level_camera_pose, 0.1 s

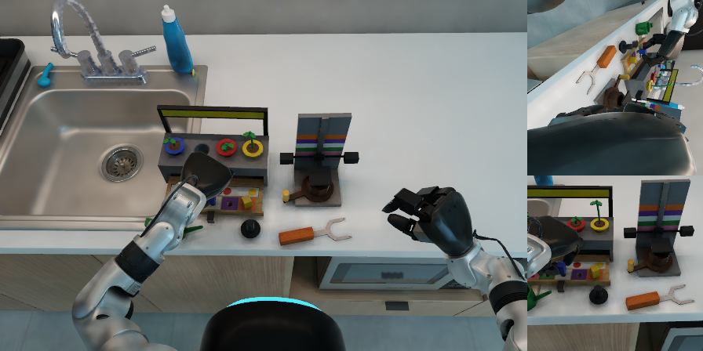R 204 599 280, -79 54 30, -47 -84 28, 22, tips -43 70 120, -37 98 115, -61 44 48. L -122 675 356, -1 100 -3, 67 3 74, 20, tips 38 75 121, 39 100 116, 60 45 47. Camera 722, -2 86 51, 100 2 0
R551650320421554530453416528022t500500500i500500500m500500500 L470669339499600497567503574020t500500500i500500500m500500500

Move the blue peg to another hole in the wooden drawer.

R551650320421554530453416528028t500501500i500499500 L470669340499600500568501573004
